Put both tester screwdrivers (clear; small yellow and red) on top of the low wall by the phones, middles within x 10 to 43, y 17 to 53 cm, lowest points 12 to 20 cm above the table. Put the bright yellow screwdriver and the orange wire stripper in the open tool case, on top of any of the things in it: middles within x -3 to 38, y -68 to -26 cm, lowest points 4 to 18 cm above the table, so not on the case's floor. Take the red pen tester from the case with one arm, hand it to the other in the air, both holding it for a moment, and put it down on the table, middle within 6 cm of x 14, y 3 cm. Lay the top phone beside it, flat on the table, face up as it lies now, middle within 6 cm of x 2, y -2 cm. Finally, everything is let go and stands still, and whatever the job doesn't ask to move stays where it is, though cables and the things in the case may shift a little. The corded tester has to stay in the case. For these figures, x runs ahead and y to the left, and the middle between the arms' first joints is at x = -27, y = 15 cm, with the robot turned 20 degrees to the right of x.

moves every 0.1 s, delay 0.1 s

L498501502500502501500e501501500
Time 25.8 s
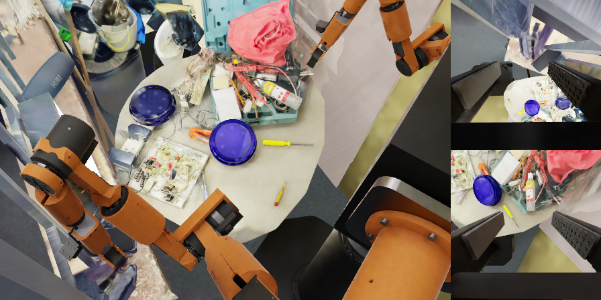C559 R565721462481597514559500580073e625702442 L435701311497600502420497560072e482681307

R500497505 L493505507498509503500e502504498
R499497505 L488510516496518505500e504507496
R499499503 L485516526495526507500e507510495
R500499503 L486522538493534508500e510513493
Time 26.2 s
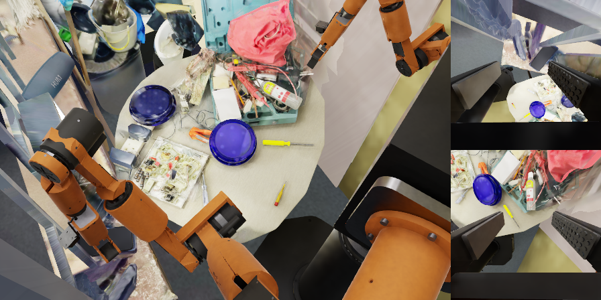C559 R565721461481597514559500580073e625702442 L431704317492600500434495575072e483682307

R500498503 L491529549493540508500e512515493
R500498503 L500537559493545508500e515517492
R500498503 L513546569493550507500e518518491
R500498503 L529553574493552505500e519517491
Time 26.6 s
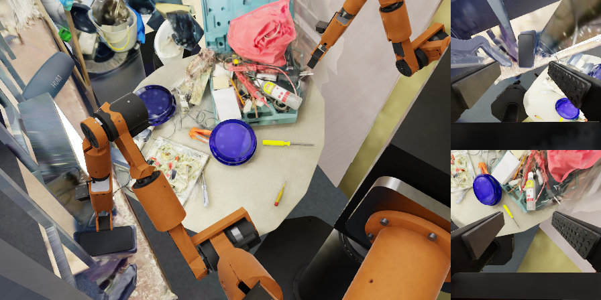C559 R565721461481597514559500580073e625702442 L430718341479598499493499600072e489688304

R499499503 L549562577493555504500e521518490
R500499503 L568568574495556502500e523518489
R500498503 L584571564496555500500e524517489
R500498503 L598572552497553499500e525516489
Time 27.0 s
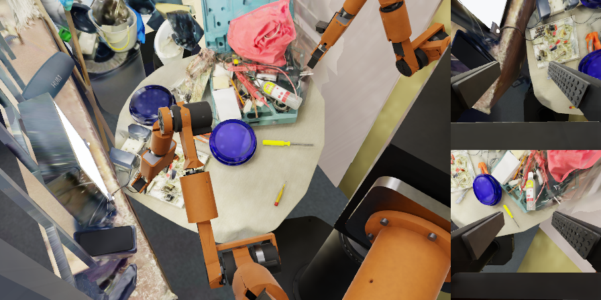C559 R565721461481597514559500580073e625702442 L453744374478597510569508572072e497695300

R499498503 L610571540498551497500e525515489
R499498503 L614566526499548496500e525513490
R500498503 L610558513501542496500e524512490
R500499503 L605550503502537496500e522510490
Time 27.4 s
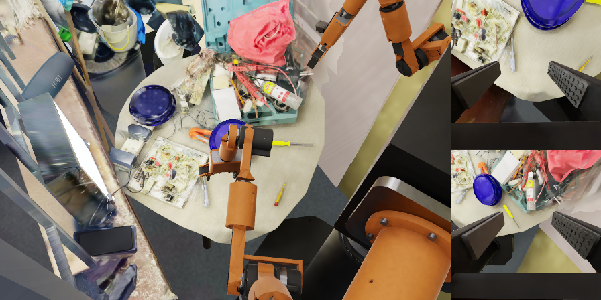C559 R565721461481597514559500580073e625702442 L499773389493598519600506505072e507701297

R500499503 L590540496502531496500e519508492
R500498503 L575531492502525496500e516506494
R500498503 L555521491501518497500e512504495
R499498503 L533512494501511499500e507502497
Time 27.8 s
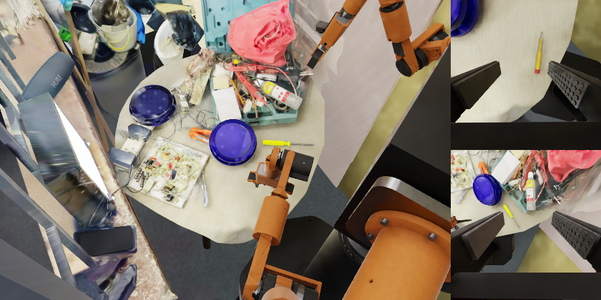C559 R565721461481597514559500580073e625702442 L535790387508597521593500463072e515704293

R499499503 L513504498501504500500e503501498
R500499503 L503500499
R500498503
R500498503
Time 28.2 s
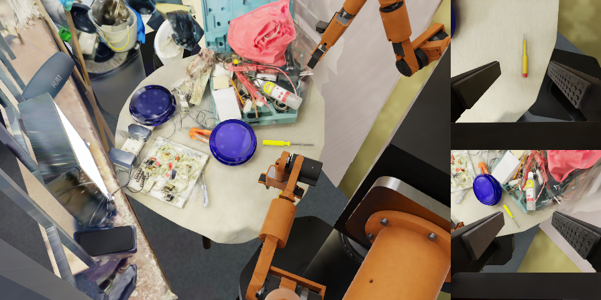C559 R565721461481597514559500580073e625702442 L541791386510597521591499458072e517704293

R500498503
R500499503
R499499503
R500498503
R500498503
R500498503
R499498503
R499499503
R500499504
R500498503
R500498503
R500498503
R500498503
R499499503
R499499503
R500498503
R500498503
R500498503
R500498503
R499498503
R500499503
R500499503
R500498503 L500505501501500499495
R500498503 L500509502501501499495
R499498503 L501510502501501499495e517502498
R499499503 L501510502501500499491e523503496
R500499503 L503511501501499499491
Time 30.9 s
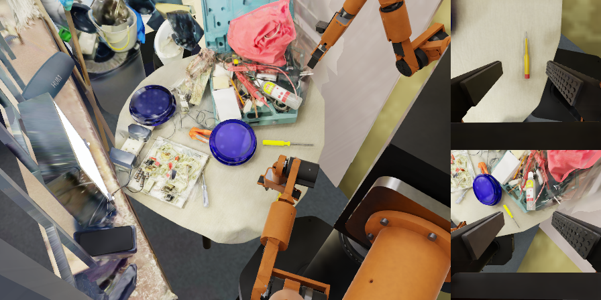C559 R565721461481597514559500580073e625702442 L541795387512597523590500456067e519705292

R500498503 L501511501501500499491
R500498503 L500511500501500499491
R500498503 L500511500501500500492e512501497
R499498503 L500511500501500500494e514501499
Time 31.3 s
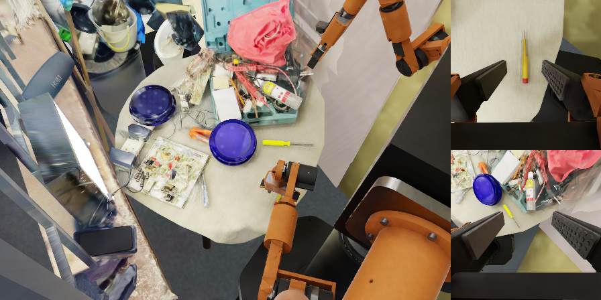C559 R565721461481597514559500580073e625702442 L541800387512596524590499456054e522706291

R499499503 L502511499
R500499503 L500508500
R500498503 L500505500
R500498503 L500502500500500500495
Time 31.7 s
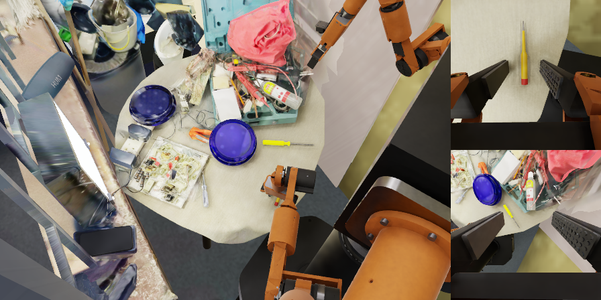C559 R565721461481597514559500580073e625702442 L541804387513596525590499457050e525706291

R500498503 L500500500500500500495
R500498503 L500500500500500500491
R500499504 L500500500500500500491
R500499503 L500500501500500500491
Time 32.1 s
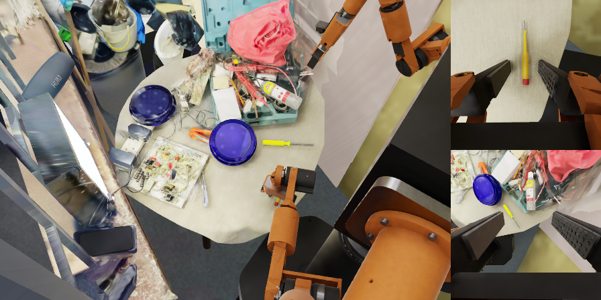C559 R565721461481597514559500580073e625702442 L541804387512596525590500457043e525706291

R499498503 L500500501500500500491
R499498503 L501500500500500500491
R500498503 L501500499500501500491
R500498503 L500499499500500500491
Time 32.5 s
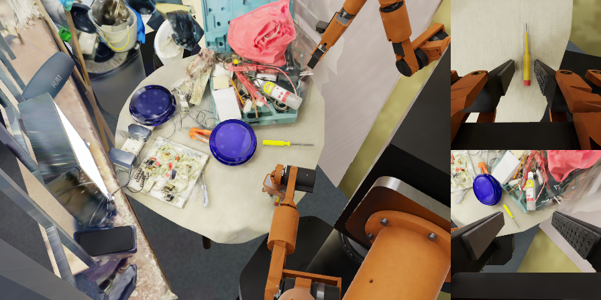C559 R565721461481597514559500580073e625702442 L541803388512596525590500457031e525705292

R500499503 L500499500500500500491
R500499503 L500500500500500500491
R500498503 L500500500500500500491
R499498503 L500500500500500500491
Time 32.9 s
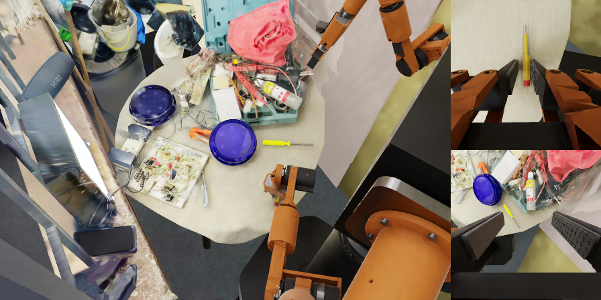C559 R565721461481597514559500580073e625702442 L541803388512596525590500456019e525705291

R499498503 L500500500500500499492
R500498503 L500500499500500499494
R500499503 L500500499500500500495e504500500
R500499503 L500501500500500500495e505500500
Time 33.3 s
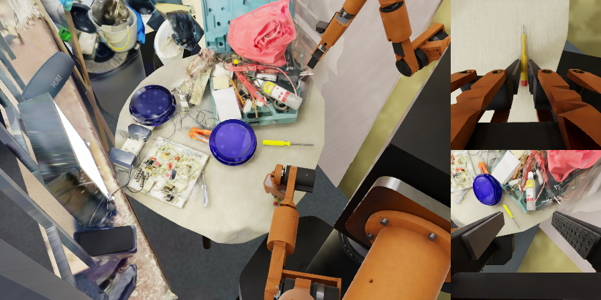C559 R565721461481597514559500580073e625702442 L541803388513596525590499456011e525706291

R500498503 L501500500500500500495
R500498503 L500491499500500500505
R499498503 L500482500
R499498503 L494473498499491500500
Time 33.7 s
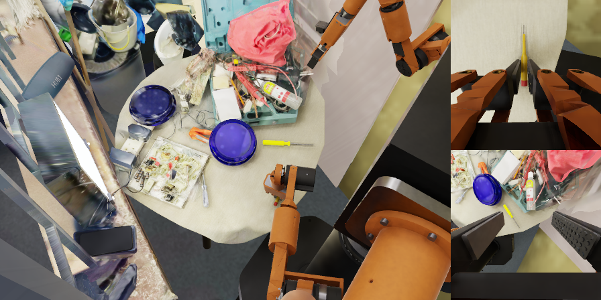C559 R565721461481597514559500580073e625702442 L541801387513596525590499456010e527706290

R500499503 L488465496500483500500
R500499503 L477462492500481500500
R500498503 L468461489499481500500
R500498503 L480477493500489500500
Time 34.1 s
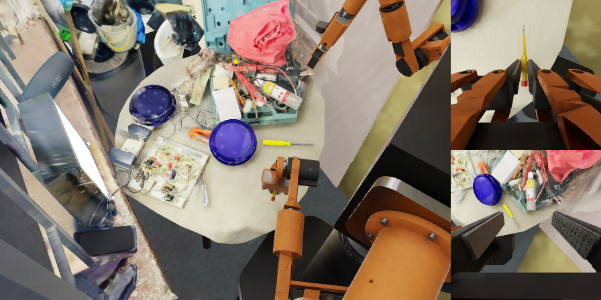C559 R565721461481597514559500580073e625702442 L534785385507596527597499478010e530708286

R499498503 L496495498e496501498
R499498503 Le495500500
R500499503
R500499503
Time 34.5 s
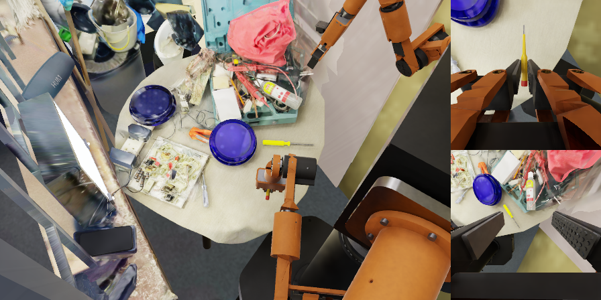C559 R565721461481597514559500580073e625702442 L531782384506596528599499484010e529708284

R500498503
R500498503
R500498503
R500499504
R499499503
R499499502
R500499502
R500499502
R500499502
R500499502
R500499502
R500499502
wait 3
L495499500500498500500e500500500
L483495499500492500500e500500500
L467491496499484500500e499500500
L451488491499476500500e499500499
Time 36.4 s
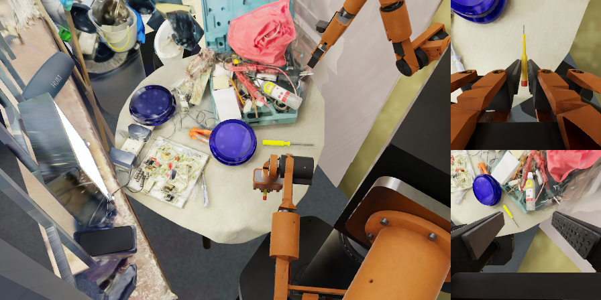C559 R565721462481597514560500580073e625702442 L526781384503596527600498493010e529708284

L438485486499470499500e499500498
L430483476499464499500e500500499
L425482466499460500500e500500497
L421481454499456500500e500500498
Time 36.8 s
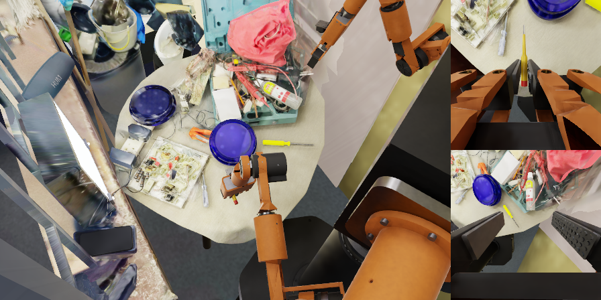C559 R565721462481597514560500580073e625702442 L498774375492597524591498541010e528709283

L424481444499454499500e501500498
L429482432499451500500e501500499
L438482424499451501500e502500498
L449483420499453501500e501500498
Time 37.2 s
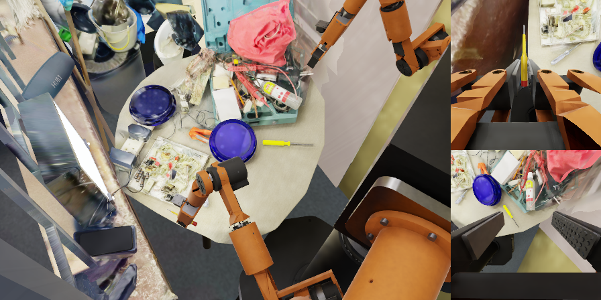C559 R565721462481597514560500580073e625702442 L466766350478597511541498591010e529709282

L461484421499456501500e501499499
L472485424499459501500e501499500
L483487434499464501500e501499500
L490489443499470501500e501499500
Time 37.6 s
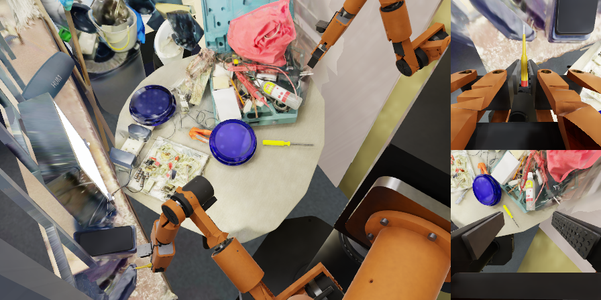C559 R565721462481597514560500580073e625702442 L450760317475597494476500597010e530708281

L495492458499478501500e502500500
L498496476500488501500e501500499
L500498493500496500500e501500499
hold
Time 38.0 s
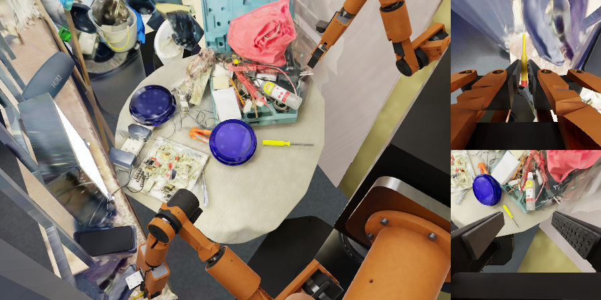C559 R565721462481597514560500580073e625702442 L448756302476596487451500587010e530708282

hold
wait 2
L500506499
L499511499
L500512500e492508477
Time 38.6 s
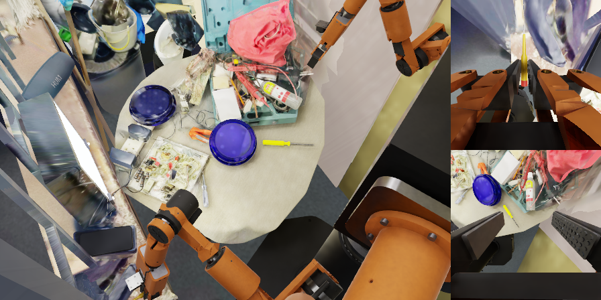C559 R565721462481597514560500580073e625702442 L448758302477596487450500586010e530708281

L500512500e488509472
L499513498
L500512499500501501500
L500512500e492505478
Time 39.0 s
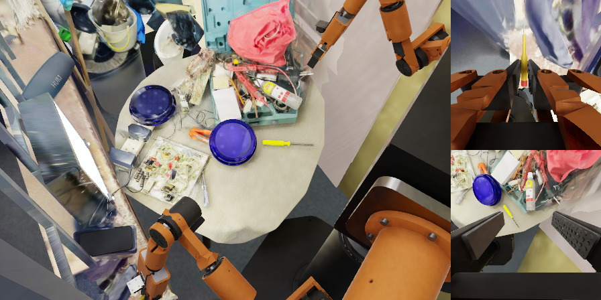C559 R565721462481597514560500580073e625702442 L447763302476596487450500586010e526711273

L501513500e486506475
L499512498
L500512499
L500509499e490502486
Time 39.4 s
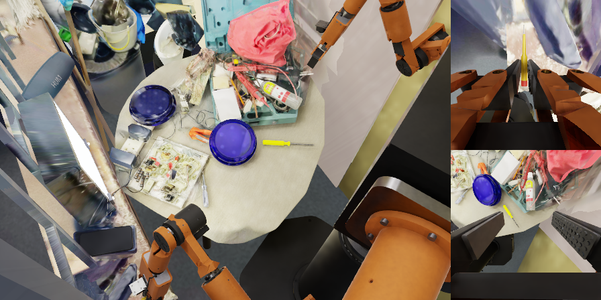C559 R565721462481597514560500580073e625702442 L448768302476596487450499587010e524712266

L500505500e487502484
L499502499500501500514
L500500500500500500513
L500500501500500500510
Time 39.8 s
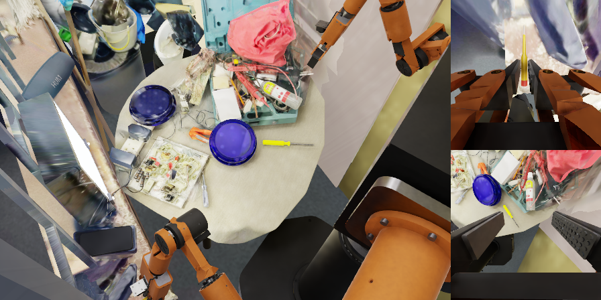C559 R565721462481597514560500580073e625702442 L447770301476596487450499587016e521713262

hold
hold
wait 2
L500489500
L500478500
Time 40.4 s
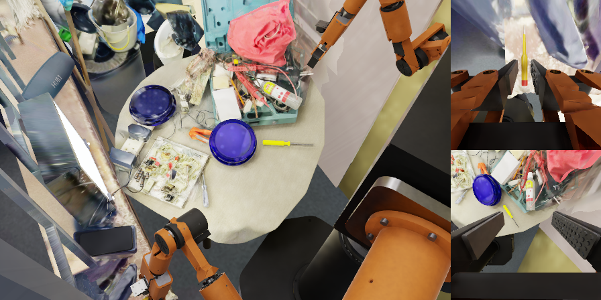C559 R565721462481597514560500580073e625702442 L448770301476596487450500586021e520713262

L494470507501508497540
L489465513503516494540e461496501
L491478509502510497540e472497498
L498496502500502500522
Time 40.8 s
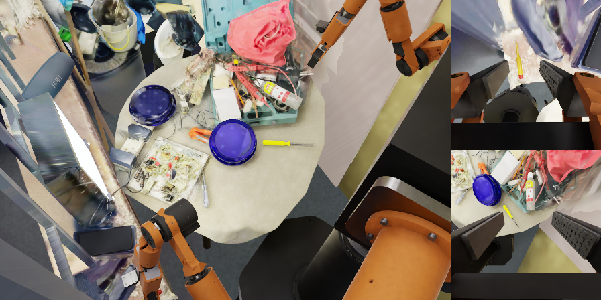C559 R565721462481597514560500580073e625702442 L445758305479597492461499592055e513712264

L501501500500500500511
hold
hold
hold
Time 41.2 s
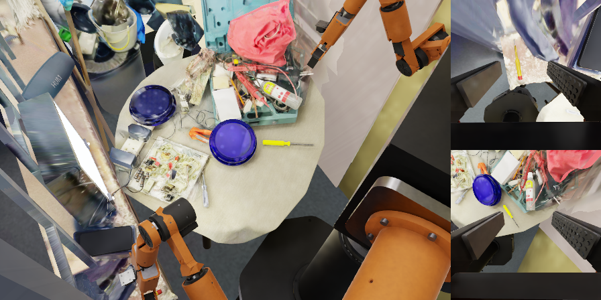C559 R565721462481597514560500580073e625702442 L445757305479597492462499593070e510712264

L496501504e496499504
L485503514499503500500e488496513
L471505526499505499500e478491524
L462507535500506498500e471486532
L458505543501507498500e467481537
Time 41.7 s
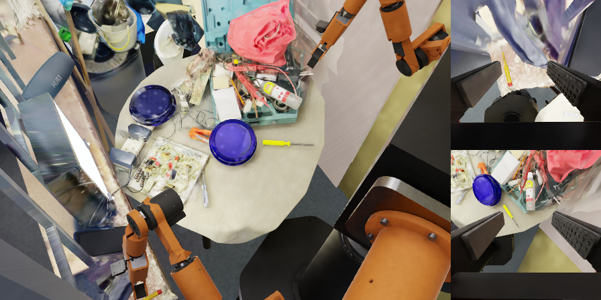C559 R565721462481597514560500580073e625702442 L437759312480598492467501594070e504709271

L459504546501508497500e465477539
L463501544501508496500e467474537
L470499541503507496500e472475533
L479498533503505497500e479479525
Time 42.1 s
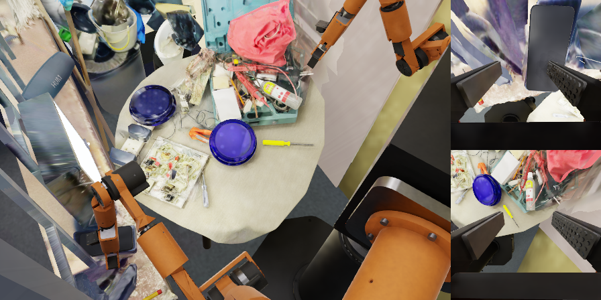C559 R565721462481597514560500580073e625702442 L421761330485599495478501598070e491700286

L489498520502503498500e488487515
L496498508e495495506
L499499502
hold
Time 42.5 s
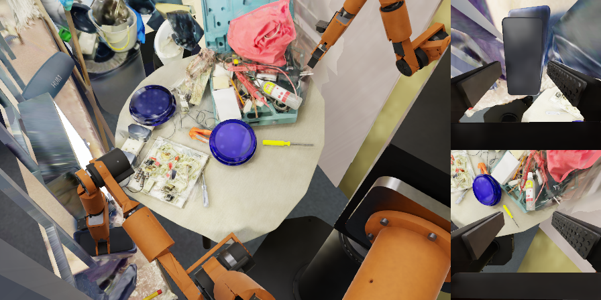C559 R565721462481597514560500580073e625702442 L417760338487599498482499598070e487695292

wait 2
L500502499
L500503498
L501503498
L501502499e493502489
L500502499499501500500e491502487
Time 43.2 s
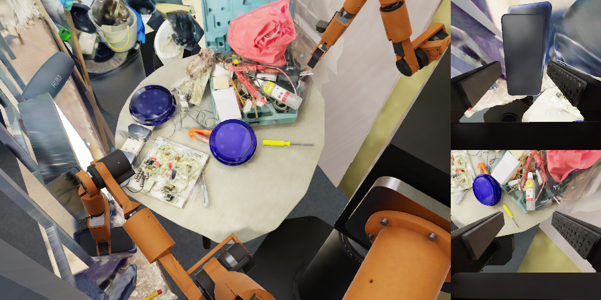C559 R565721462481597514560500580073e625702442 L418762338487599498482499598070e487695291

L500502497
L500501498
L500502500
L500502500e495501492
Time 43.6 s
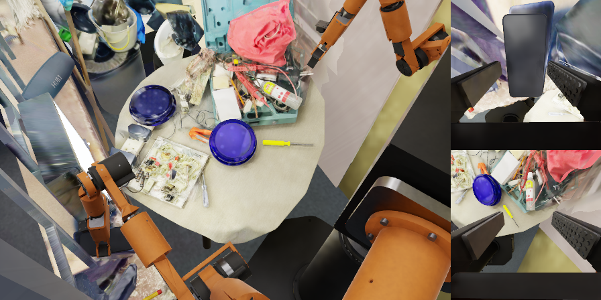C559 R565721462481597514560500580073e625702442 L417762337487599498483500599070e484696288

L500502500e494502490
L499503499
L500503500
hold
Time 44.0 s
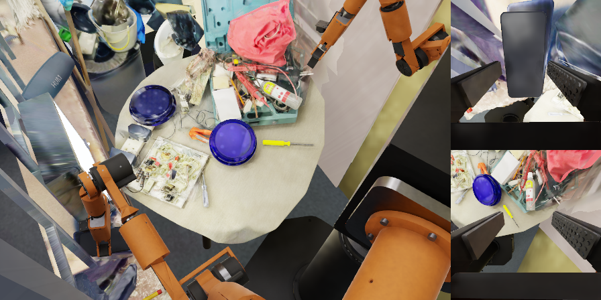C559 R565721462481597514560500580073e625702442 L417763337487599498483500599070e482696286

L500502500
L500502500e496501492
Le496501492
hold
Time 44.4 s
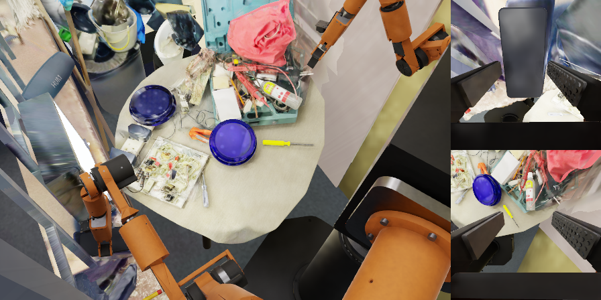C559 R565721462481597514560500580073e625702442 L418764337487599498483500599070e482696285

hold
hold
L499501500
L497503501501500501500
L498505501
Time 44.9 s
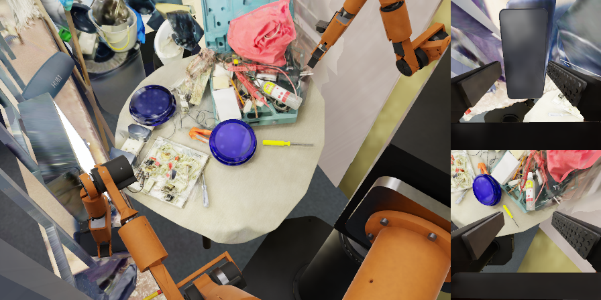C559 R565721462481597514560500580073e625702442 L417764337487599498483500599070e481696284

L500506500
L500504500
L500503500
Le496500496
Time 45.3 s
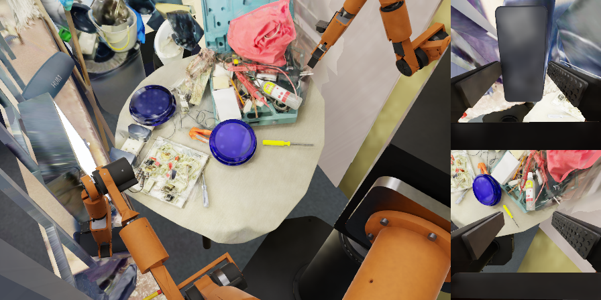C559 R565721462481597514560500580073e625702442 L417766338486599499483499599071e481696284

Le495499496
L500500499500500500479
L500500500500500500479
L500501501500500500483
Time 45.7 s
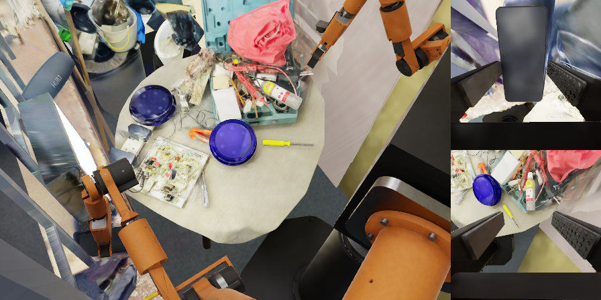C559 R565721462481597514560500580073e625702442 L416765338485599499483499599063e480696283

L501506495
L500500500500500500500
L500500500500500500500
L502506498
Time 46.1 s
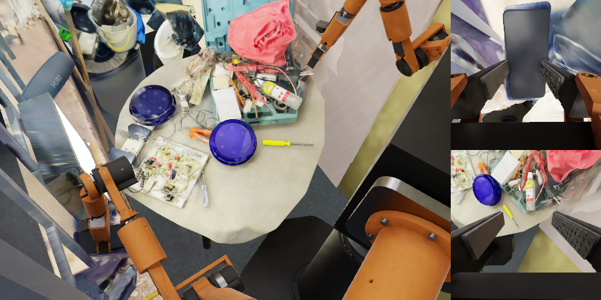C559 R565721462481597514560500580073e625702442 L416764338485599499483498599051e480696283

L500500499
L502496499
L502496499
L501498499
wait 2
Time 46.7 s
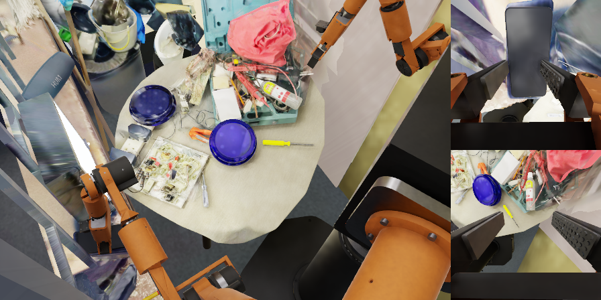C559 R565721462481597514560500580073e625702442 L417764337486599499483499599051e480696283

hold
L500500501500500500520
L500500502500500499520
L500500502500500499516
L499500501500500500506
